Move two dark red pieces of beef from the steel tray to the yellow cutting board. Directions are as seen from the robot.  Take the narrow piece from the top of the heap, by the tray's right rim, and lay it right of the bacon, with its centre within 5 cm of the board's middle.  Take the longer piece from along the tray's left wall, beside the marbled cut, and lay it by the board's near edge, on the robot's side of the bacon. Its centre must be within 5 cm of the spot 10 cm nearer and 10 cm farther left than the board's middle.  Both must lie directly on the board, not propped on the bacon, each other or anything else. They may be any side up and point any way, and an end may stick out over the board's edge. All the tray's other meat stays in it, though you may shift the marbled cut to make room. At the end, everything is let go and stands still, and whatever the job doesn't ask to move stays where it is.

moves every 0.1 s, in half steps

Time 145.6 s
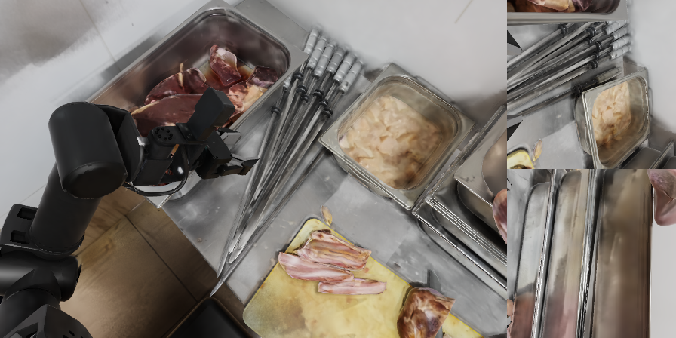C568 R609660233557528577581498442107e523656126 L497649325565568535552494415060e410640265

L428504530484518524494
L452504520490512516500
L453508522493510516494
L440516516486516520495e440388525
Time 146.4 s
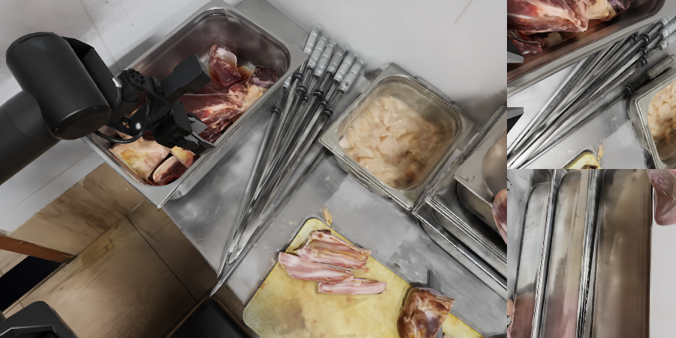C568 R609660233557528577581498442107e523656126 L476652332551586510535490407046e392606276

L469510510495506510500
L475508508494504508494
L475506508494508508494e498468510
L475506511496506508500
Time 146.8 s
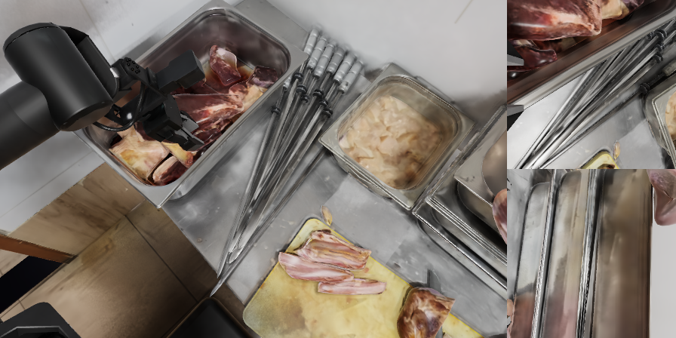C568 R609660233557528577581498442107e523656126 L471654334546589504531488406040e392601277

L477508507496504508500
L481504506495504507500
L484502506497504505500
L487502506498504504500
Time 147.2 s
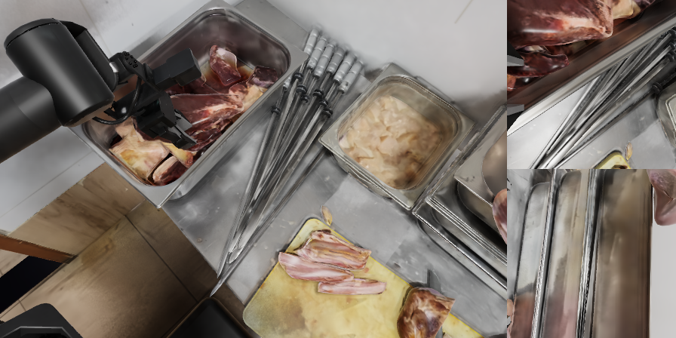C568 R609660233557528577581498442107e523656126 L467654335542591500529487405040e392598278

L485504504497504505500
L487504506497504505500
L493502504
hold
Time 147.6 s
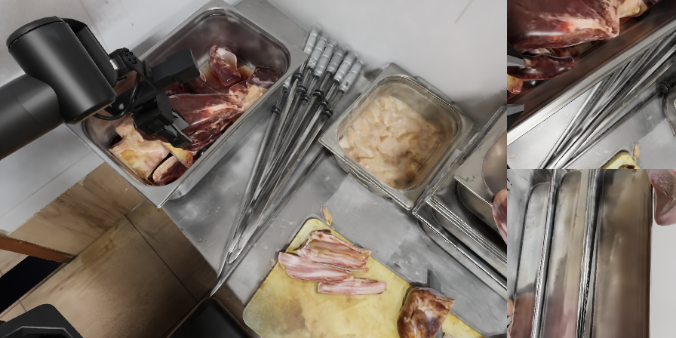C568 R609660233557528577581498442107e523656126 L465655335540592497527486405040e392596279

hold
hold
L505518512500494500500
L509534523500488500500
L507552520500488500500
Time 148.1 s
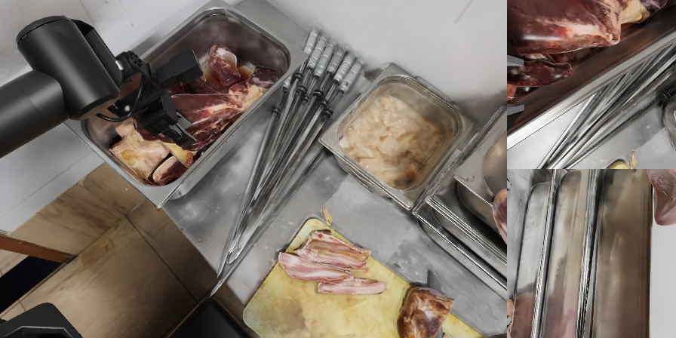C568 R609660233557528577581498442107e523656126 L467660338540591500532486406040e394596281

L506562516500490500500
L504556505498494501500
L501542502
L503530500
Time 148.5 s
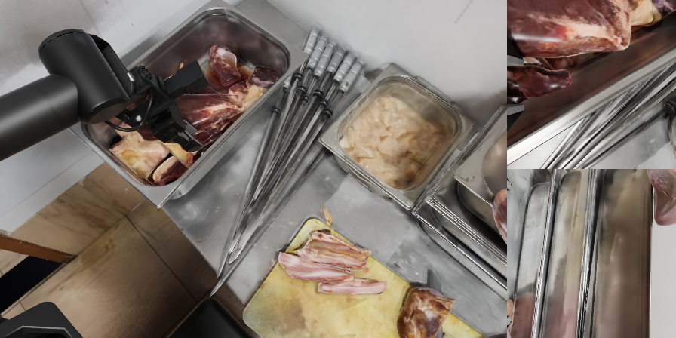C568 R609660233557528577581498442107e523656126 L468669340541591501535486407040e395595282

L501524502
L498516501
L494514500
L493510501501498502471
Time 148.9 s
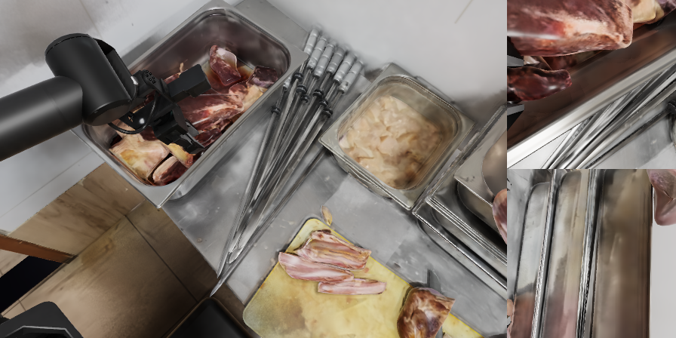C568 R609660233557528577581498442107e523656126 L469671340541591501535486407036e396594283

L493506501501498502471
L496504498498500501480
L497504500498500501482
L497504500498500501482
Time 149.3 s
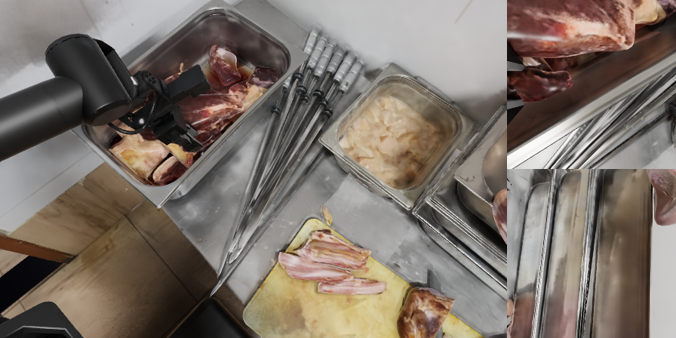C568 R609660233557528577581498442107e523656126 L468672340540591501535486407029e396594283

L497502500500500500482
L497490500
L499478498
L503450500
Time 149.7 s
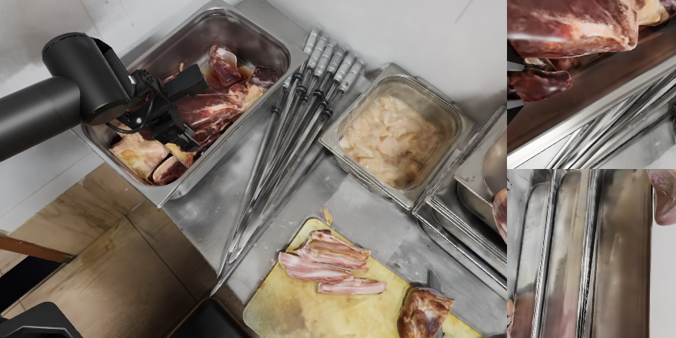C568 R609660233557528577581498442107e523656126 L467670339539592501536485408029e395595282

L507428502
L516410500500496497490
L518404493499492498490
L516434497
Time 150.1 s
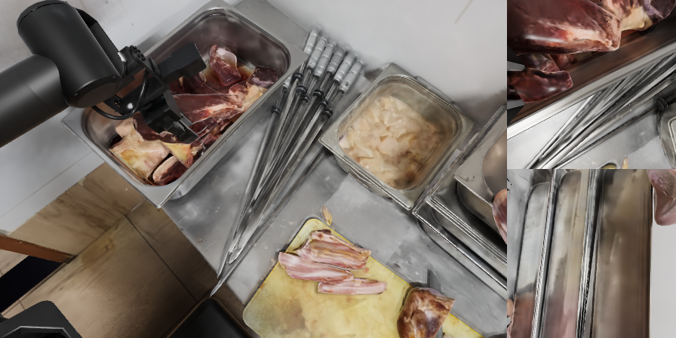C568 R609660233557528577581498442107e523656126 L468655338539592501539484409029e395593283

L511470504
L504494502
L504494502
L504494502
L504494502
L504494502
L503496500
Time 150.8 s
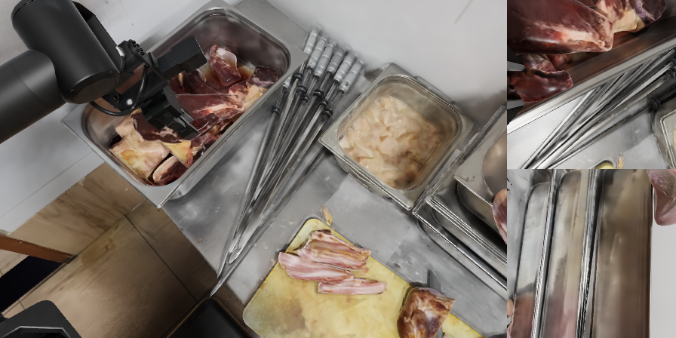C568 R609660233557528577581498442107e523656126 L469653338539592501539485409029e396593283

hold
hold
hold
L519498476
L539498454
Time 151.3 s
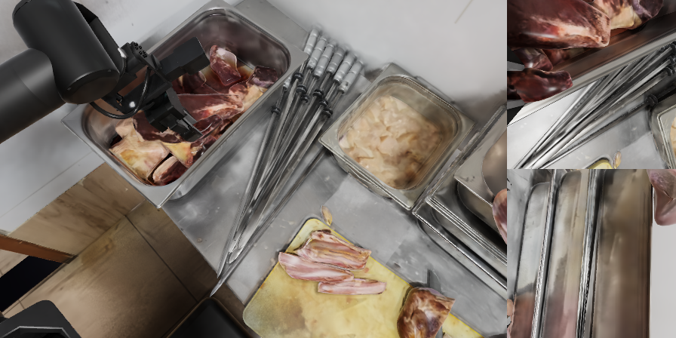C568 R609660233557528577581498442107e523656126 L472652335540592502539484409029e396593283

L544498444
L541500447
L543500445
L543502448
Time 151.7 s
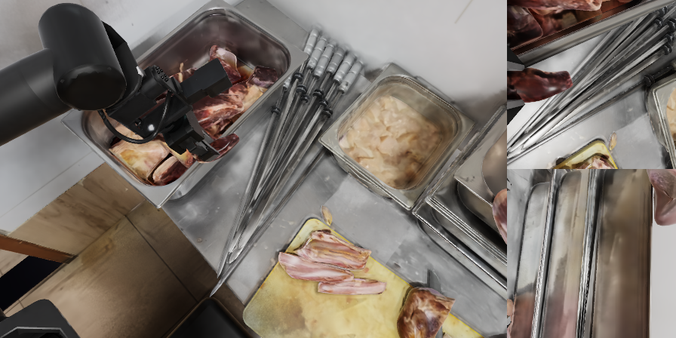C568 R609660233557528577581498442107e523656126 L481652324540592501539484409029e397591284

L543504448
L543510445
L541512444
L540516445500498503490
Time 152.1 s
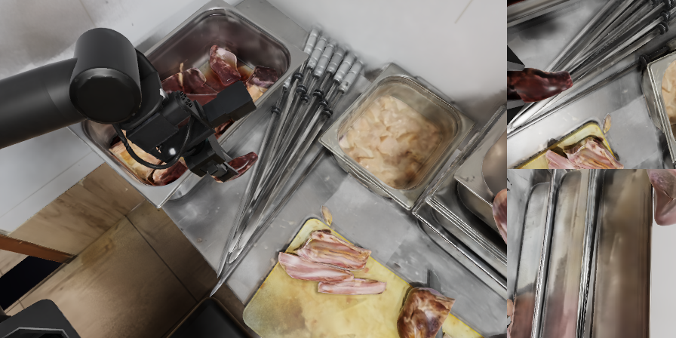C568 R609660233557528577581498442107e523656126 L491652313541591502540485409029e399588287

L541518447501494502490
L540520445498494501490
L540522442498494501490
L540524442500494503490
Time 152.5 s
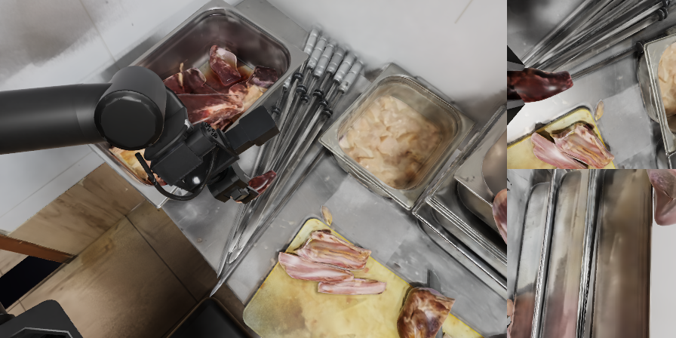C568 R609660233557528577581498442107e523656126 L501655303541591505545485412029e403584289

L537526442498496504490
L537526445500496503490
L539526444500496503490
L537526442498496504490
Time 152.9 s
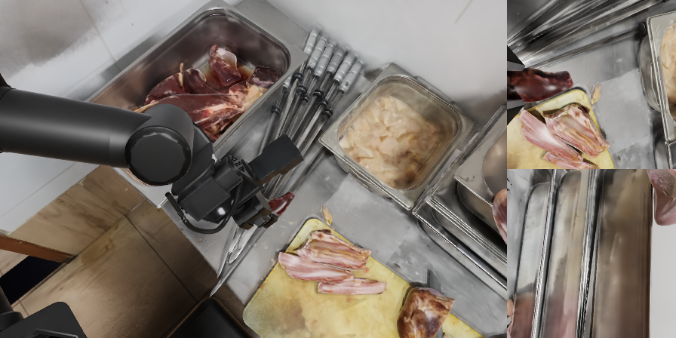C568 R609660233557528577581498442107e523656126 L510659293540591507549485414029e411577294

L539526444500496503490
L540526442500494503490
L539524441500496503490
L539524444500496503490
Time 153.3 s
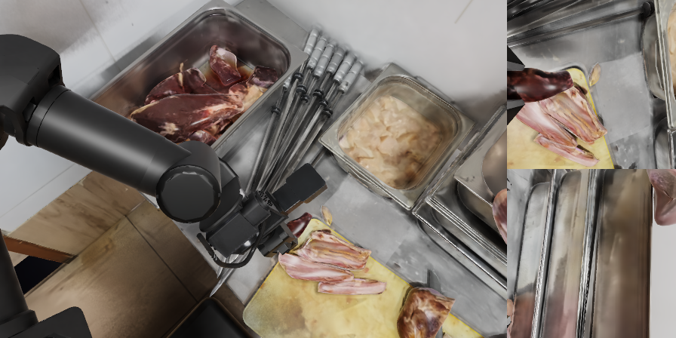C568 R609660233557528577581498442107e523656126 L520663282540591509553485417029e425573299

L540524442498496501490
L540522442498496501490
L540522442500496503490
L542522441500494503490
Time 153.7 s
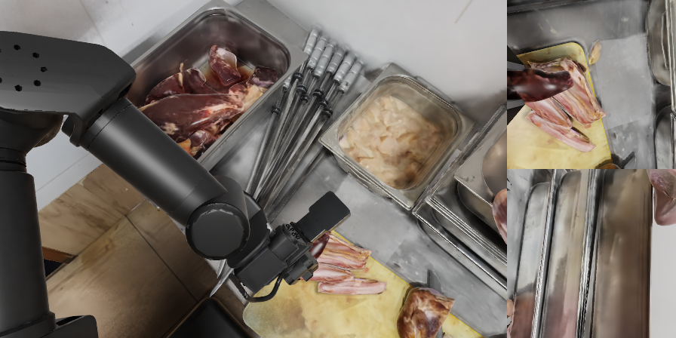C568 R609660233557528577581498442107e523656126 L529666272539591512558486420029e442573302

L540522442
L540524442498496501490
L543522445500494500490
L541522444500494500490
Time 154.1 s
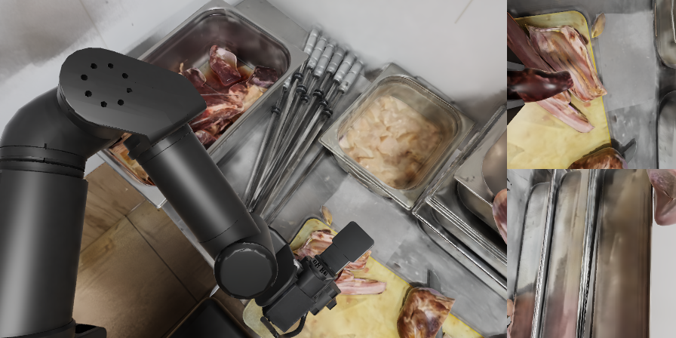C568 R609660233557528577581498442107e523656126 L538670261538591513561486422029e459578301

L543522445498494501490
L544522444498494501490
L544520447500494500490
L543522445501494502490
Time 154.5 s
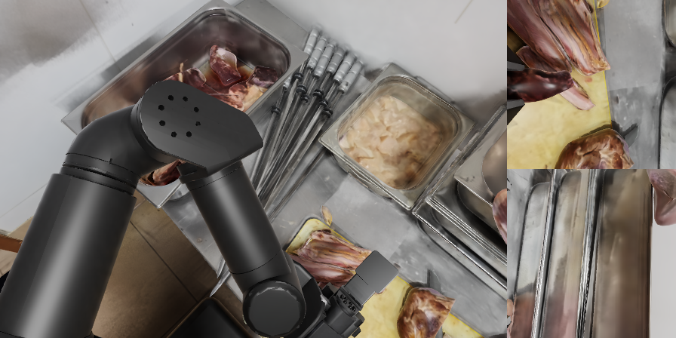C568 R609660233557528577581498442107e523656126 L547674251538591515565486426029e474585298

L544524444500494503490
L539520451498494501490
L532522460
L529526463500496500490
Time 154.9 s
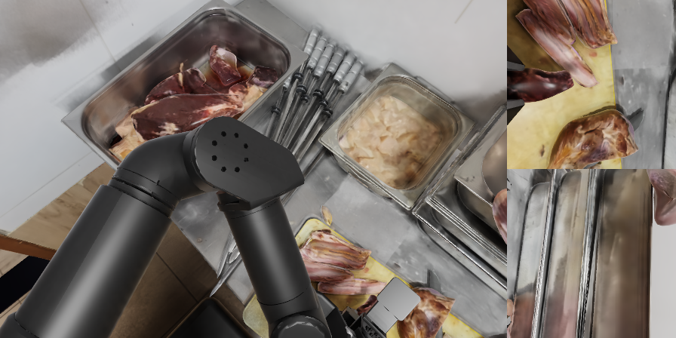C568 R609660233557528577581498442107e523656126 L555678242537592517568486428029e486591291

L527534467
L522536471
L514526483e508540488
L508524488e499542493
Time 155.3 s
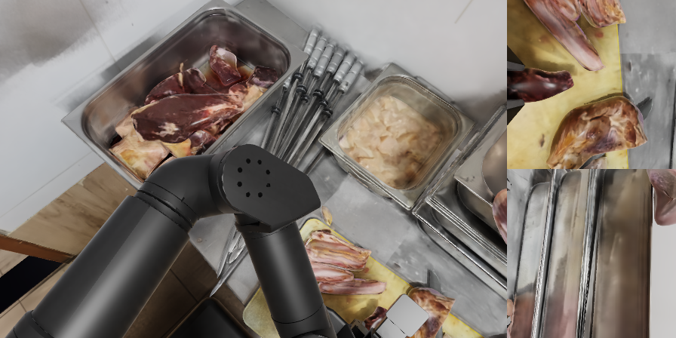C568 R609660233557528577581498442107e523656126 L559683237537591517568486428029e491598287

L507526489
L505526490
L505522490
L502516496e495528497
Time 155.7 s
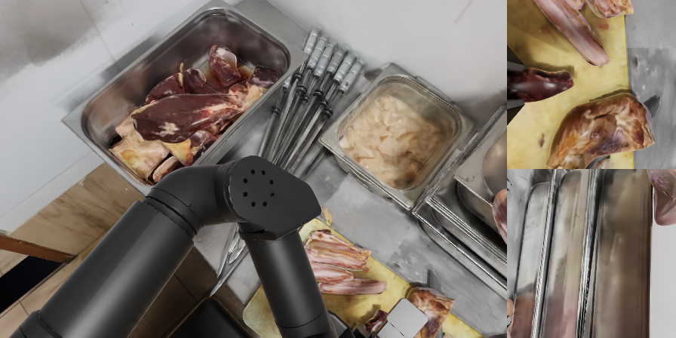C568 R609660233557528577581498442107e523656126 L561687235537591517569486429029e492602285

L500514497e489532499
L497516500
L497518500
L498516501
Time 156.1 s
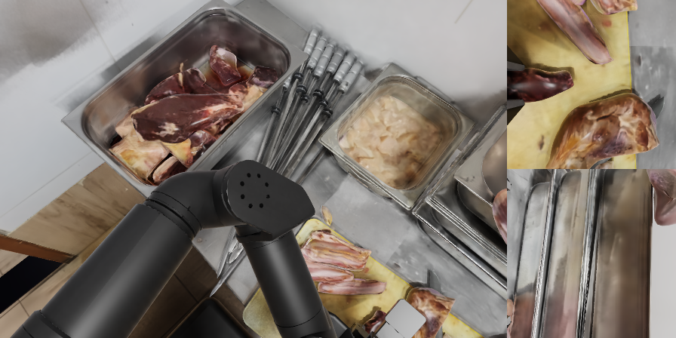C568 R609660233557528577581498442107e523656126 L561690235537592517569485429029e491606285

L497514500
L496508498e490520501
L496506498e490518501
L497506500
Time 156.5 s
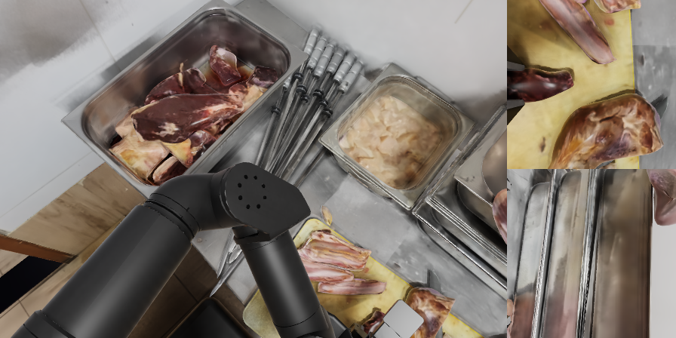C568 R609660233557528577581498442107e523656126 L561691235537591517569485429029e490609285

hold
hold
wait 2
L497502500501500502520
L498502501500500500520
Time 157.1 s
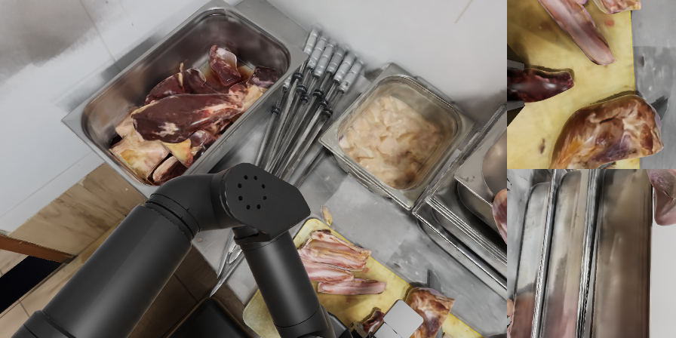C568 R609660233557528577581498442107e523656126 L561691235536592517569486429038e490609285

L500500500500500500515
hold
hold
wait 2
L499482498
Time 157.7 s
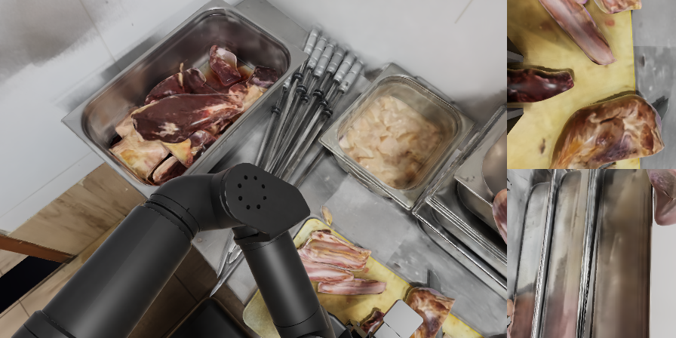C568 R609660233557528577581498442107e523656126 L561691235536592517569486429047e489608285

L496464498
L485434510
L473414523
L466428540500498500500
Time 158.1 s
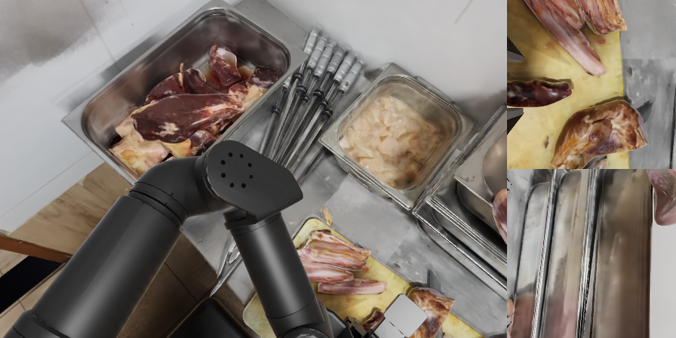C568 R609660233557528577581498442107e523656126 L556679238535592517569487429047e485602290

L463454550501498502500
L463472550
L463476550503498503506
L459480553504498505506
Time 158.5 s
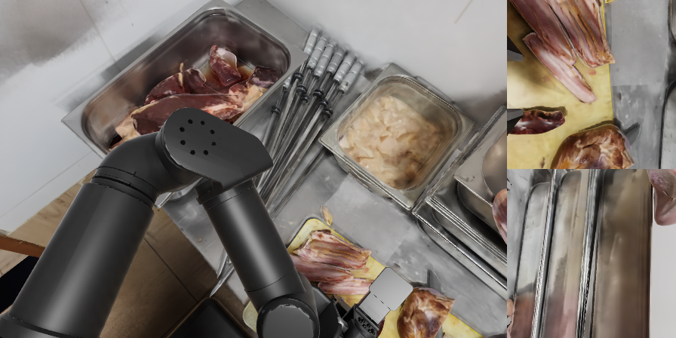C568 R609660233557528577581498442107e523656126 L548673248533592519570489430050e475596297

L460482555e450458524
L460484555503498503500e446458523
L458482559
L460484555503498503500
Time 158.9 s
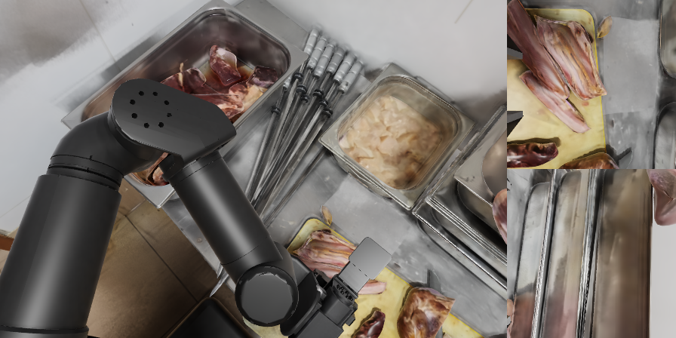C568 R609660233557528577581498442107e523656126 L540670260531593521571492430053e463589301

L459484553503496503505
L459482553503498503505
L462482554
L462482554503498503500
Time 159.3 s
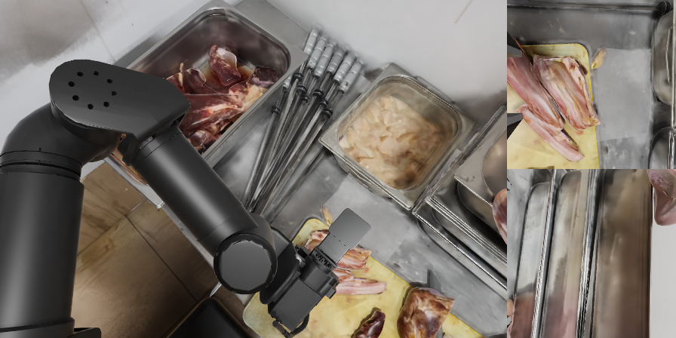C568 R609660233557528577581498442107e523656126 L532667271528593523572496431057e450584303

L459482556
L462482554503496503500
L460482555503496503505e440478494
L459482556503498503505
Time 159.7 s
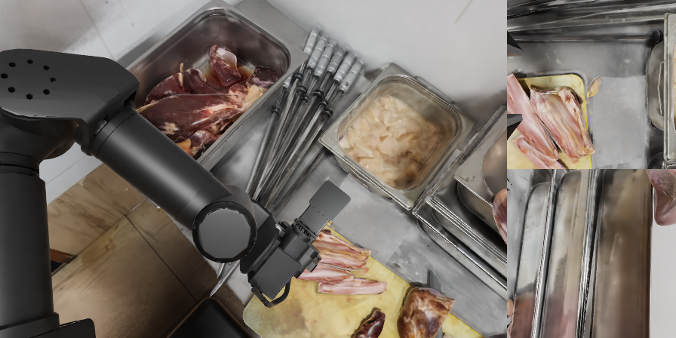C568 R609660233557528577581498442107e523656126 L523664281525593525573499432060e437581302

L461482556
L463482558501496502500
L461482559503496503500
L461484556503496503500
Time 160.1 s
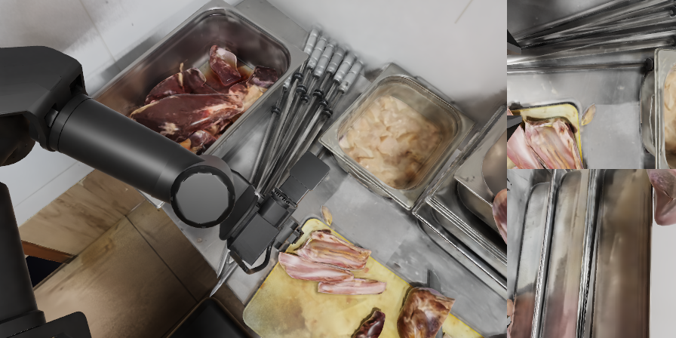C568 R609660233557528577581498442107e523656126 L515660293522594527574502433062e425579300

L461484556503496503506
L460482558503496503506
L463482555
L464484557503496500500
